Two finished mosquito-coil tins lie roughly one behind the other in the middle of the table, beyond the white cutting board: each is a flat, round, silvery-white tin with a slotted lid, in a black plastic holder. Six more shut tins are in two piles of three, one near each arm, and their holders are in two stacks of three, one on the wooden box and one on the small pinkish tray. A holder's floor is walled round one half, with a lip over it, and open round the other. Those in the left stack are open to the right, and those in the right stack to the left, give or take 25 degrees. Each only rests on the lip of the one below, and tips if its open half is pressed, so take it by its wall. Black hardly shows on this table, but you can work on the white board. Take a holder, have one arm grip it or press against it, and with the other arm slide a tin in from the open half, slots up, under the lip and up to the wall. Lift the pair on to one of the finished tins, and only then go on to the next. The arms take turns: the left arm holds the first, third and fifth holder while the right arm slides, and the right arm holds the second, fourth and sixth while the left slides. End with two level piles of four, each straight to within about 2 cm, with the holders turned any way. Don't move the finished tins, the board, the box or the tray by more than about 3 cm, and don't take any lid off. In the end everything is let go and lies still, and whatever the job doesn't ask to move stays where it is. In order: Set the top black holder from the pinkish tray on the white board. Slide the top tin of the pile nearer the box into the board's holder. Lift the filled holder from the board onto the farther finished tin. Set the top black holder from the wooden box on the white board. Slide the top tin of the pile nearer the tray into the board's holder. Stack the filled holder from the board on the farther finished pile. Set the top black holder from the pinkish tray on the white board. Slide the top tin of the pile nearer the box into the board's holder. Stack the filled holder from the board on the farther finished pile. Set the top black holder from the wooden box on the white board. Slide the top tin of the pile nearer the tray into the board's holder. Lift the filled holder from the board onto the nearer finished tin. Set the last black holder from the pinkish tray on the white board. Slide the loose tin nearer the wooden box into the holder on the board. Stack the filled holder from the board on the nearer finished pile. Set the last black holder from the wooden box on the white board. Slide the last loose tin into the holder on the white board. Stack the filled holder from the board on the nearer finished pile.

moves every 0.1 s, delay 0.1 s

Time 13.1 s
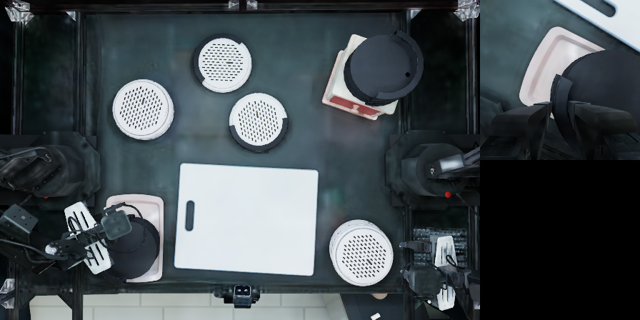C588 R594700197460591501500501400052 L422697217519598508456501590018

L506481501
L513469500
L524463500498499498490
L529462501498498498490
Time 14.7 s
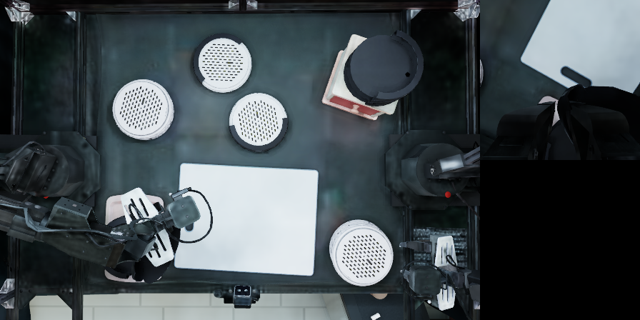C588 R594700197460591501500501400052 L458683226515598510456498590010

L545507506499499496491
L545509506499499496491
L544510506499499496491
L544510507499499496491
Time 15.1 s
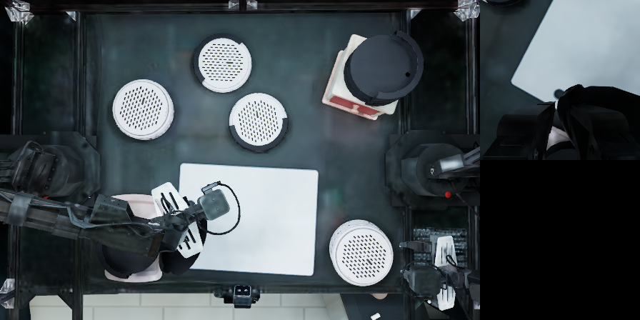C588 R594700197460591501500501400052 L471689229515598510455498589010

L533503505498500496491
L534503505498500496491
L538506505499500496491
L543509507499499496491
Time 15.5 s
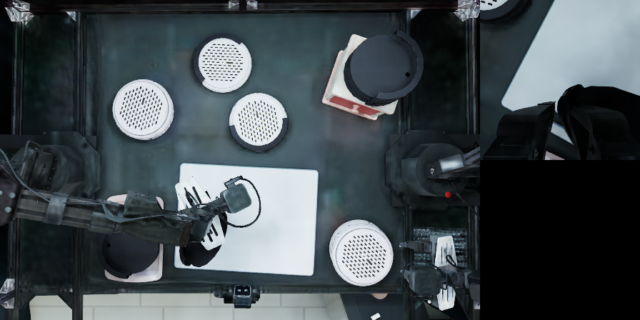C588 R594700197460591501500501400052 L481695231515598510455498589010

L533503504499499496491
L534502505499499496491
L537502505499500496491
L538504506499500495491
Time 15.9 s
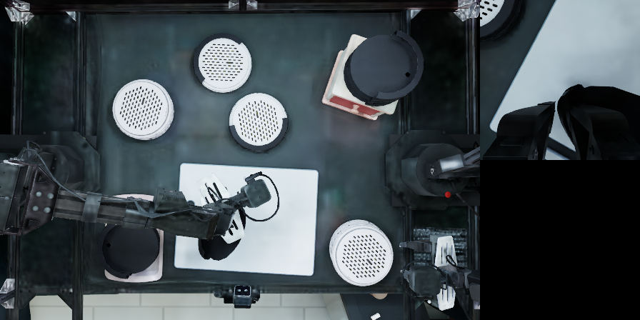C588 R594700197460591501500501400052 L491701233514598510455497589010

L533499505498499495491
L529497503498499495491
L527494503499500495491
L524494502499500496491
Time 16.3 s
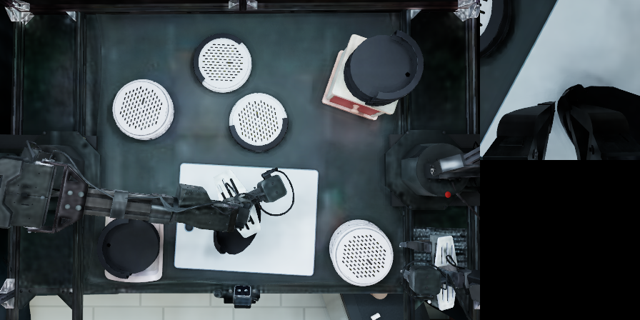C588 R594700197460591501500501400052 L499706235515598510454498589010

L521492503499499496491
L518493504499499496491
L517493504499499496491
L518493504500499495491
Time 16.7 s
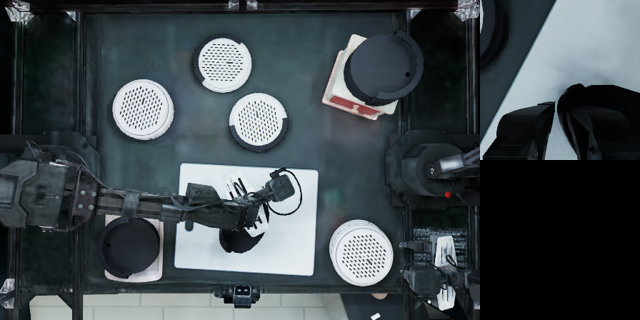C588 R594700197460591501500501400052 L503707235515598509455499589010

L516496504500499496491
L516496504500499496491
L513496505500499497491
L510495505499499497491
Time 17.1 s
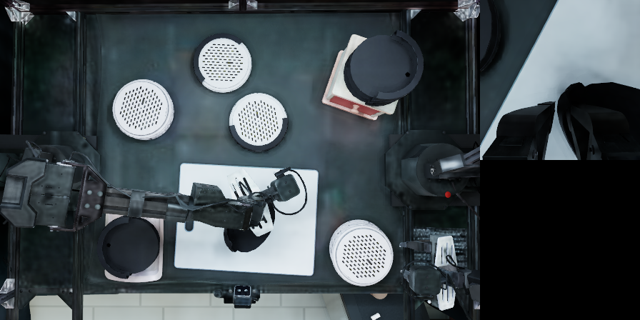C588 R594700197460591501500501400052 L506708235516598509455499589010

L508495503499499497491
L508492502500500497491
L507491501500500497492
L507491501500500497492
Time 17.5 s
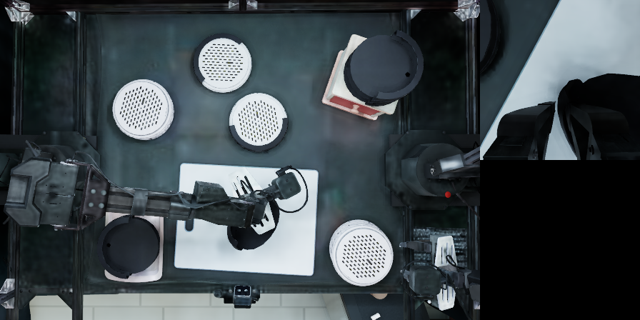C588 R594700197460591501500501400052 L506709236516598509454499589009

L507490501500500497492
L507490501500500497492
L507491501499500497492
L506492500499500497492
L504493500
L503493501
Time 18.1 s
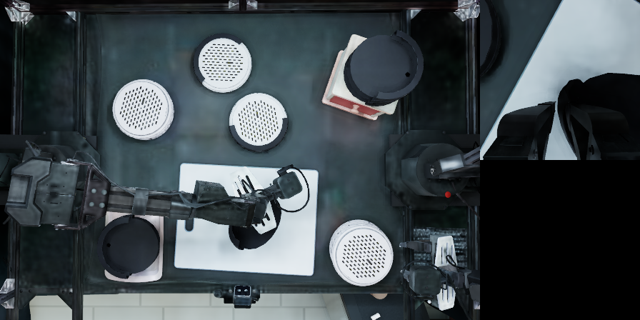C588 R594700197460591501500501400052 L507708236517598510454499589009

L502494500
L501495499
L500495499
L500496499
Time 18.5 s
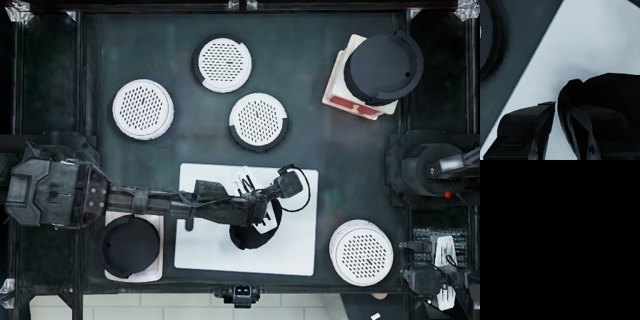C588 R594700197460591501500501400052 L508708236518598509454500589009

hold
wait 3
L500503500
L499507500
L499510499
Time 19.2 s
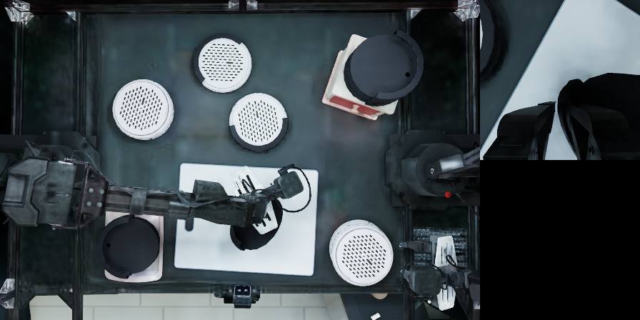C588 R594700197460591501500501400052 L508707236519598509454501589009

L497511500
L496511500501500502540
L495510501501500503540
L495510501501499503536
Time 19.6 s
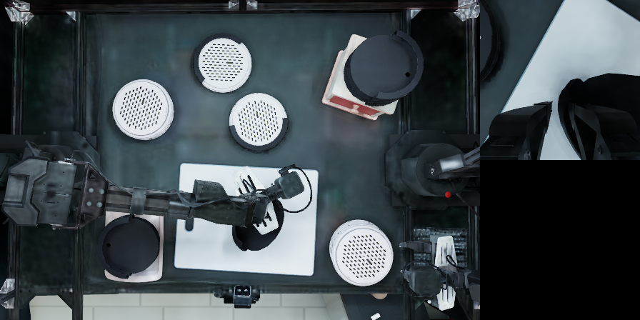C588 R594700197460591501500501400052 L509707236521597509454502589027

L495510500501499503516
L496510500500500502505
L496509499
L497507499
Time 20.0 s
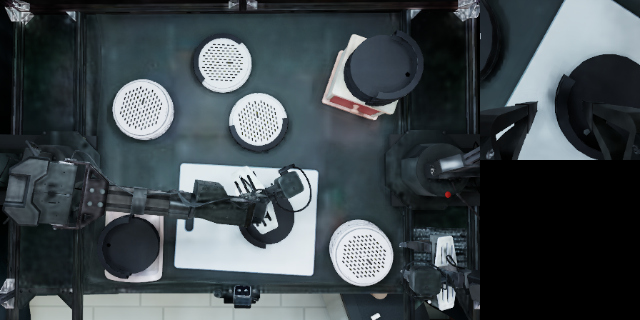C588 R594700197460591501500501400052 L509707236520598509454501589053

L497505500
L498506500
L499507500
L500506499
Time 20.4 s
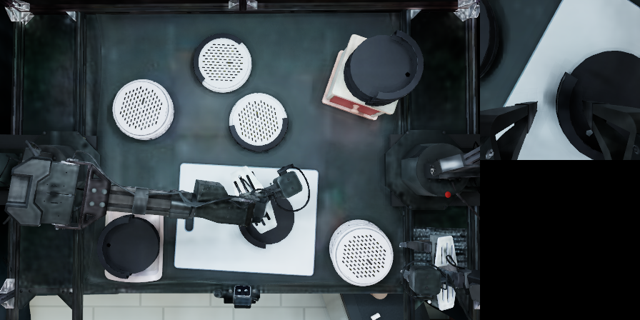C588 R594699197460591501500501400052 L508709236519598509454501589054

L500506500
L500506499
L500507500
L500507500
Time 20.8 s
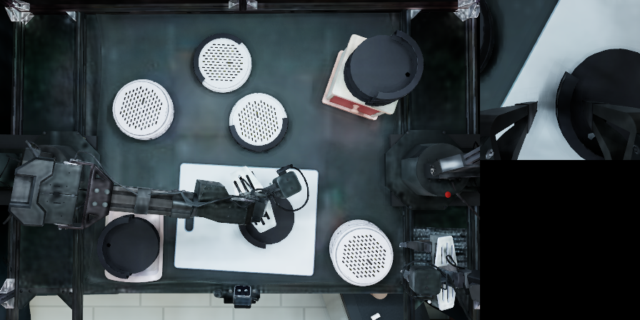C588 R594699197460591501500501400052 L508712236518598509454501589054

L501507500
L501506501
L500506500
L500500500
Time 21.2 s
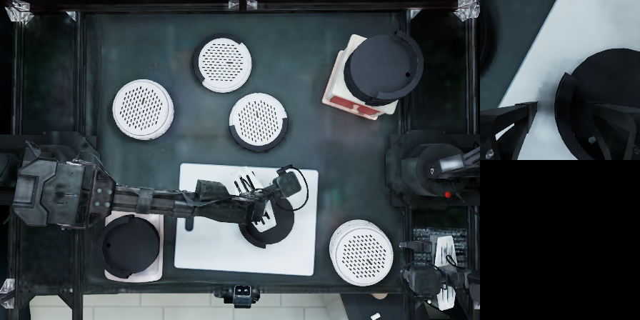C588 R594699197460591501500501400052 L508713236519598509454501589054

L500500500
hold
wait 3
L502495500500501499500
L502489500
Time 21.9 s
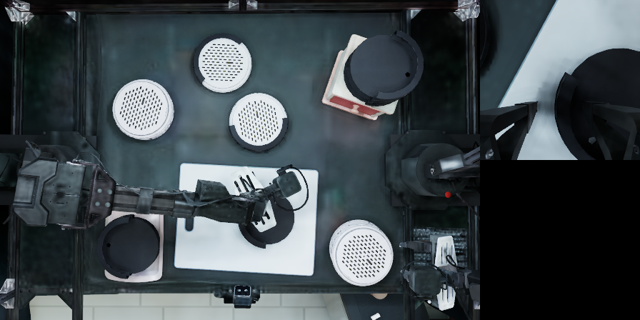C588 R594699197460591501500501400052 L508713236519598509454501589054

L508476495502504497500
R500501501 L513464489502508495500
L514466489502507494500
L520468480501510491500
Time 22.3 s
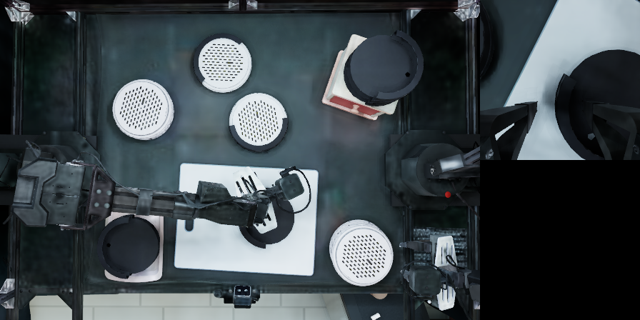C588 R594699197460591501500501400052 L509710236519598510458499591054

L527470474502513489500
R500501500 L528471474502512490500
L528481471502513490460
L531489470501513490460
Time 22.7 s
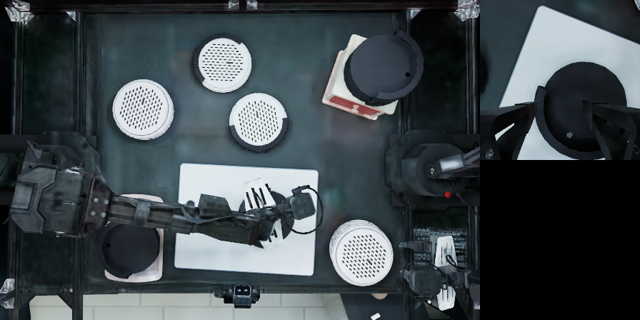C588 R594699197460591501500501400052 L516702229528595510470499595047

L533491469501514490467
R500502502 L533491468501514490486
L534491466501514489500
L533490467500514489500
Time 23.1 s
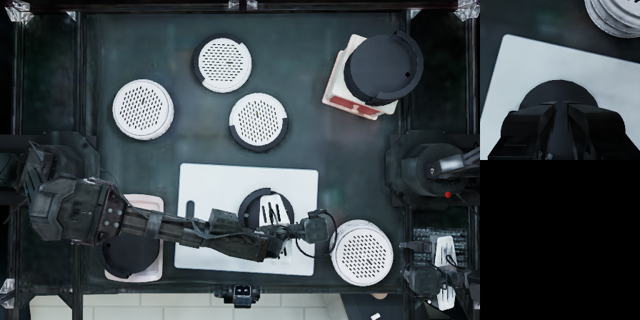C588 R594700197460591501500501400052 L526702220538592506485499599005

L533490465500514489500
L533489467499513489500
L530489469499512490500
L523489476499509492500
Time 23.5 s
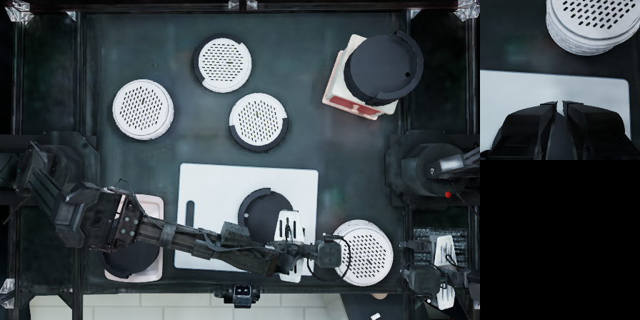C588 R594700198460591501500501400052 L537703210547588501501499600005

L519489479498508493500
L518487480498507494500
L516487481498506494500
L514487483499505494500
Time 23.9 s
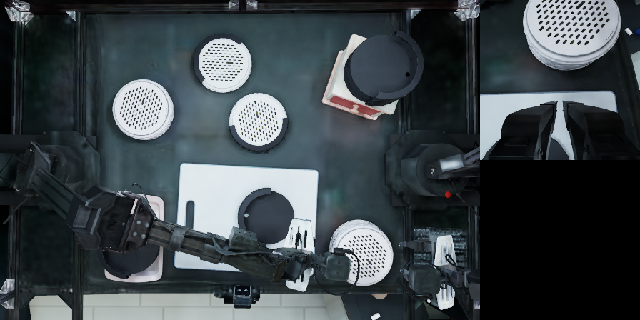C588 R594700198460591501500501400052 L542703205551586496509499600005

L511488485499505495500
L510486485498505495500
L509486487498504495500
L509487488498504495500
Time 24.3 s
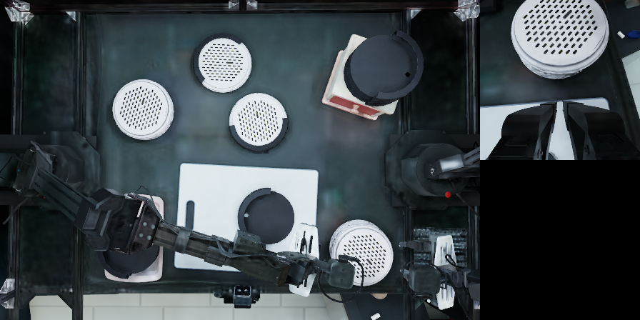C588 R594700198460591501500501400052 L545703202553585493514499599005

L510486488499504495500
L508487489499503495500
L505487490499502496500
L504486492499502496500
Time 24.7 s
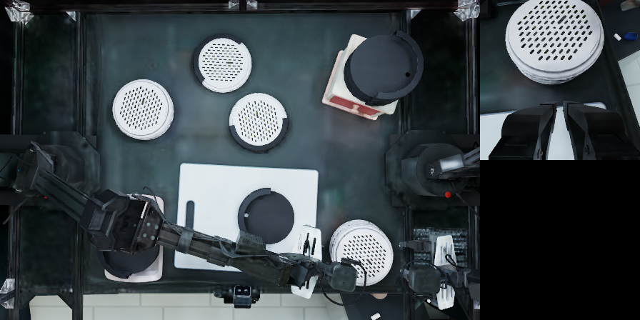C588 R594700198460591501500501400052 L547703200554584492516499599005

L503487492499502497500
L504486493499502497500
L504486493499502497500
L503489495
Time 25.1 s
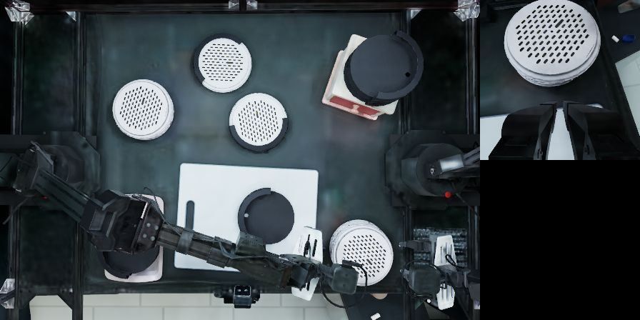C588 R594700198460591501500501400052 L548702199555583491517499599005

L501493496
L501495499
L501495500
L501495500
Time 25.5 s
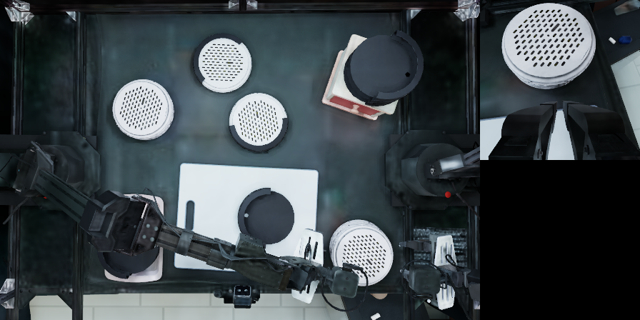C588 R594700198460591501500501400052 L548701198556582490518500598005

L501496500
L500496501
L501496501
L500497501
L499498500
L500496500
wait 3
